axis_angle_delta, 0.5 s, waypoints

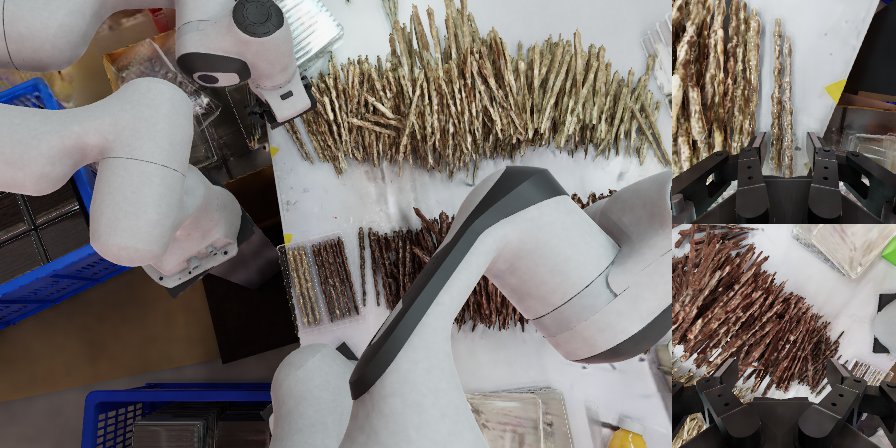R 331 -223 309, -1 -3 -100, -100 0 1, 85. L 253 289 27, -1 -2 -100, -98 19 1, 39. Camera 73 -97 994, 12 14 -98, 77 -64 0

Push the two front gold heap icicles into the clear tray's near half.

left position: 0.3 0.1 -0.6; rotation: 0.73 -0.61 -0.32 1.4; gripper: 3.9
